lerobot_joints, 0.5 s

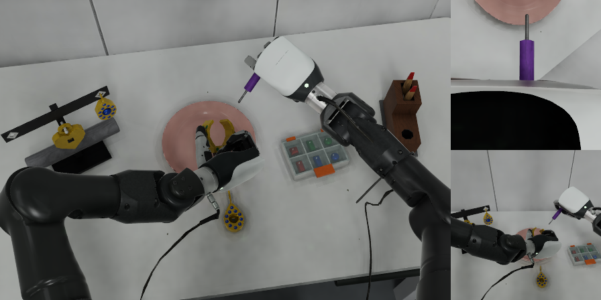R joints -50 -31 47 29 -65 -7 -11, 645 -107 156, 45 27 -85, 42 77 47, 15, tips -57 136 171, -53 173 165, -41 122 106, -58 127 97, -85 124 93. L joints -80 26 -110 -2 94 3 -22, 532 1 113, 97 13 -20, 1 -85 -53, 63, tips -4 110 189, -5 194 181, 5 124 115, 23 129 113, 45 130 116. Camera -3 63 1093, 45 -7 -89, -14 -99 0
{"right_j1.pos": -50.1, "right_j2.pos": -30.8, "right_j3.pos": 46.7, "right_j4.pos": 29.1, "right_j5.pos": -64.7, "right_j6.pos": -6.8, "right_j7.pos": -11.2, "right_grip.pos": 15, "right_thumb_x.pos": -57.3, "right_thumb_y.pos": 135.7, "right_thumb_z.pos": 171.0, "right_index_x.pos": -52.6, "right_index_y.pos": 172.9, "right_index_z.pos": 165.2, "right_middle_x.pos": -40.6, "right_middle_y.pos": 121.6, "right_middle_z.pos": 105.6, "right_ring_x.pos": -58.4, "right_ring_y.pos": 127.0, "right_ring_z.pos": 97.1, "right_little_x.pos": -85.3, "right_little_y.pos": 124.1, "right_little_z.pos": 92.7, "left_j1.pos": -80.0, "left_j2.pos": 26.4, "left_j3.pos": -109.9, "left_j4.pos": -2.2, "left_j5.pos": 94.1, "left_j6.pos": 2.6, "left_j7.pos": -21.7, "left_grip.pos": 67, "left_thumb_x.pos": -4.2, "left_thumb_y.pos": 109.9, "left_thumb_z.pos": 188.8, "left_index_x.pos": -5.4, "left_index_y.pos": 194.0, "left_index_z.pos": 181.4, "left_middle_x.pos": 4.7, "left_middle_y.pos": 123.6, "left_middle_z.pos": 114.6, "left_ring_x.pos": 23.5, "left_ring_y.pos": 129.3, "left_ring_z.pos": 112.5, "left_little_x.pos": 44.6, "left_little_y.pos": 130.1, "left_little_z.pos": 116.3}

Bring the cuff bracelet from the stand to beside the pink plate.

{"right_j1.pos": -50.5, "right_j2.pos": -31.3, "right_j3.pos": 48.3, "right_j4.pos": 28.8, "right_j5.pos": -63.3, "right_j6.pos": -5.6, "right_j7.pos": -11.7, "right_grip.pos": 0, "right_thumb_x.pos": -57.5, "right_thumb_y.pos": 135.0, "right_thumb_z.pos": 171.2, "right_index_x.pos": -52.4, "right_index_y.pos": 172.3, "right_index_z.pos": 165.1, "right_middle_x.pos": -40.6, "right_middle_y.pos": 121.6, "right_middle_z.pos": 105.5, "right_ring_x.pos": -58.4, "right_ring_y.pos": 127.0, "right_ring_z.pos": 97.1, "right_little_x.pos": -85.2, "right_little_y.pos": 124.1, "right_little_z.pos": 92.7, "left_j1.pos": -74.2, "left_j2.pos": 30.7, "left_j3.pos": -100.3, "left_j4.pos": -5.2, "left_j5.pos": 81.9, "left_j6.pos": 7.1, "left_j7.pos": -21.4, "left_grip.pos": 46, "left_thumb_x.pos": -4.2, "left_thumb_y.pos": 109.2, "left_thumb_z.pos": 188.9, "left_index_x.pos": -5.4, "left_index_y.pos": 193.9, "left_index_z.pos": 181.4, "left_middle_x.pos": 4.7, "left_middle_y.pos": 123.6, "left_middle_z.pos": 114.6, "left_ring_x.pos": 23.5, "left_ring_y.pos": 129.3, "left_ring_z.pos": 112.5, "left_little_x.pos": 44.6, "left_little_y.pos": 130.1, "left_little_z.pos": 116.3}
